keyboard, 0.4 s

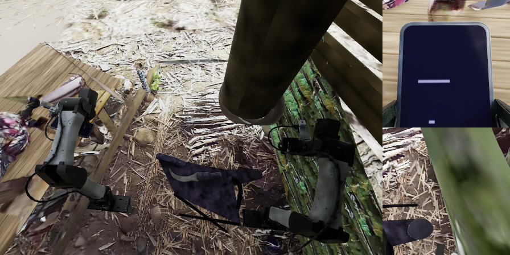R 450 675 323, 2 88 47, 100 2 -7, 98. L -536 676 425, -75 65 12, 17 1 99, 81. Camera 1378, 2 85 52, 100 -2 0

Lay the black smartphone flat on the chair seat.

L> r1 x41
